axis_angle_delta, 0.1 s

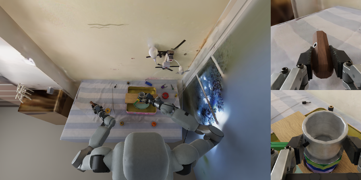R 523 -17 151, 59 61 -53, 72 -70 0, 56. L 472 470 37, 64 68 -36, 74 -68 2, 26. Camera 36 25 1293, 43 1 -90, 0 -100 -1

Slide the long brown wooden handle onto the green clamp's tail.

right position: -0.2 0.1 -0.2; rotation: 0.08 0.83 0.55 0.4; gripper: 4.1
left position: -1.7 -5.1 1.7; rotation: -0.48 0.01 -0.88 12.4; gripper: 1.2
